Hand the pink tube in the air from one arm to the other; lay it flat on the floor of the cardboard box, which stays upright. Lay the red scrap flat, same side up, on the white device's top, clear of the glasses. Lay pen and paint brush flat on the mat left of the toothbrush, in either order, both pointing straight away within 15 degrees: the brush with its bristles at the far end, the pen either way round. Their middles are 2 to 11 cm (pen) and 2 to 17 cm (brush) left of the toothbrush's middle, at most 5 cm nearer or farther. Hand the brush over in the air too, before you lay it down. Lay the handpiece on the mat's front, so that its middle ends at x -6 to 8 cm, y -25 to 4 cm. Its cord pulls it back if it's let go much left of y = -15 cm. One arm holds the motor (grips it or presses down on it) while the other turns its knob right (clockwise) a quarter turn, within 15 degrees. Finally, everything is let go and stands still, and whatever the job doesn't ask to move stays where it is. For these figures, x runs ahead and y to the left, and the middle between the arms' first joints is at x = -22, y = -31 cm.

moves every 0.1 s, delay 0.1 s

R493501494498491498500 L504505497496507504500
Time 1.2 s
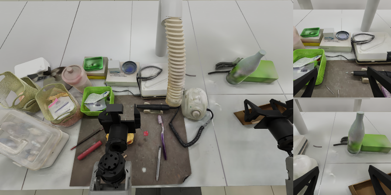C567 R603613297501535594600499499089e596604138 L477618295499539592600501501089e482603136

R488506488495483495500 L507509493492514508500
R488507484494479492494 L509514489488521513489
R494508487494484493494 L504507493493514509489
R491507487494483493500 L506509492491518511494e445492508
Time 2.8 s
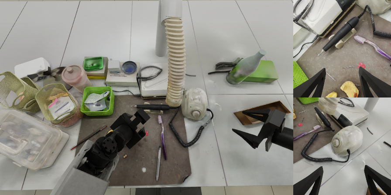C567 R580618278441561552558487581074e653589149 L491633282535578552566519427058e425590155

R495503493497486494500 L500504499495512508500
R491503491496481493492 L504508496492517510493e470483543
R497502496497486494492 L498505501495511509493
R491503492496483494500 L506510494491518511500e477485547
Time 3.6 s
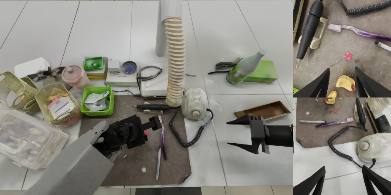C567 R570620268434574514513493599066e668582171 L496640275532592521529511405043e409581180

R494501497497486494500 L502502504496512508500
R492501495497483494494 L502504504496513509500e500497533
R491501495497482494494 L503506501494515509500
R496500501498489496500 L503502505497510505500
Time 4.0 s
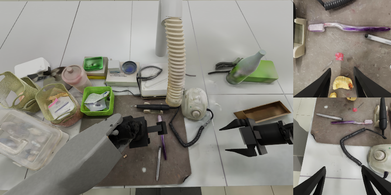C567 R566622262439579494489499599062e670581183 L498644271524597505509503400040e408579192

R501498508501497498500 L500496510500503502500
R503499507 L498496508
R502501502 L499499503
R502501501
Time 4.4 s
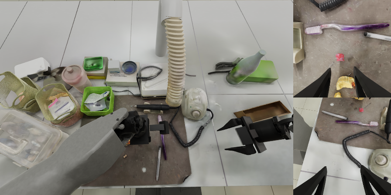C567 R565621263442580490482499598060e670581188 L498644273521598502503501400040e409579197

R502502501
R502501501
R501501501
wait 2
L501515503501497500495
L502530505501494500495
L504535503500495500500
L507532497498497499500
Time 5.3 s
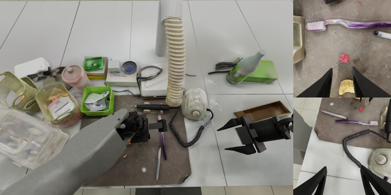C567 R565621263442581490482499598060e670581188 L497650275520598504508503400035e411582196

L506522500e517517491
L505515502e515515491
L505507500
L505503495
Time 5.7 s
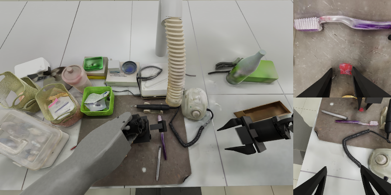C567 R565621263442581490482499598060e670581188 L498658276520598505511503401035e416587193

L504502496499500499481
L504502496499500499481
L503502498500500499491
L502502500
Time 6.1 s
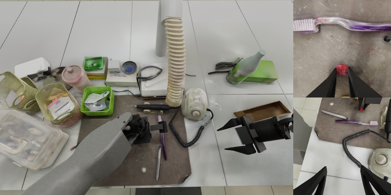C567 R565621263442581490482499598060e670581189 L499658275520598503511501401020e417587193

L502502500
L502502500
L502502500
L502502500
L502502499
L502502500
L502502500
L502502499
L502502500
L502502500
L502502500
L502502499
L502502500
L502502500
L502502499
R488505496503492499495 L502489499
R476510491506484497495 L502477500
R459513487509476496491 L501467513499496497500
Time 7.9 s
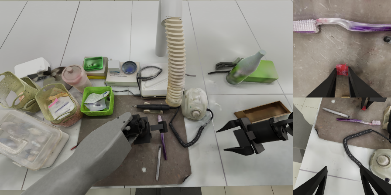C567 R564624261445582488476498597057e668582190 L499657275521598503511501401020e417587193

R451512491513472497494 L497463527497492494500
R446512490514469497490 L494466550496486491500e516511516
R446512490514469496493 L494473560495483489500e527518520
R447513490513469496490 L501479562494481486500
